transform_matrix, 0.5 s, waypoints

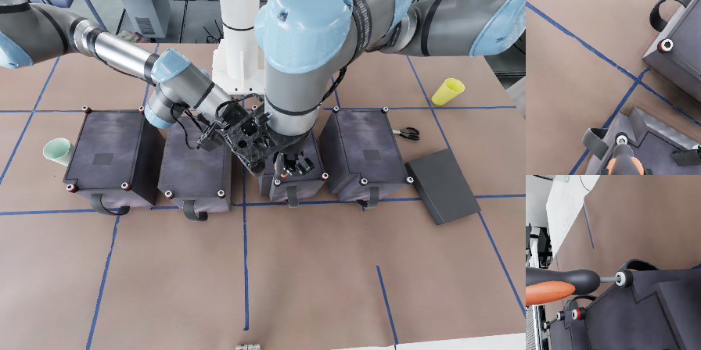R 512 74 191, 36 72 -59, -26 -53 -80, 56. L 593 82 280, -2 6 -100, -83 -56 -1, 33. Camera 807 9 705, -40 7 -91, 6 100 5
right matrix: 0.897 -0.261 0.358 0.512 -0.443 -0.534 0.720 0.074 0.003 -0.804 -0.594 0.191; gripper: 0.056
left matrix: 0.556 -0.831 -0.025 0.593 -0.829 -0.557 0.056 0.082 -0.060 -0.011 -0.998 0.280; gripper: 0.033

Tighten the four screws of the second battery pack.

right matrix: 0.896 -0.265 0.355 0.512 -0.443 -0.543 0.713 0.073 0.004 -0.797 -0.604 0.187
left matrix: 0.516 -0.856 -0.022 0.593 -0.854 -0.516 0.061 0.082 -0.064 -0.012 -0.998 0.280; gripper: 0.010
